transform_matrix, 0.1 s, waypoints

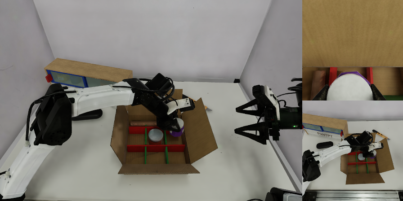R 190 -278 275, 30 86 -42, -94 33 -1, 85. L 298 -119 122, 2 -66 -75, -100 -4 0, 55. Camera -183 -18 678, 74 0 -67, 2 -100 2
right matrix: -0.132 -0.943 0.304 0.190 -0.397 0.332 0.856 -0.278 -0.908 -0.008 -0.418 0.275; gripper: 0.085
left matrix: 0.028 -0.999 0.024 0.298 -0.754 -0.036 -0.656 -0.119 0.656 0.000 -0.754 0.122; gripper: 0.055

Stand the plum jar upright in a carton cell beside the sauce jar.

right gripper: 0.086
left matrix: 0.033 -0.999 0.026 0.299 -0.754 -0.042 -0.655 -0.123 0.656 0.002 -0.755 0.094; gripper: 0.015
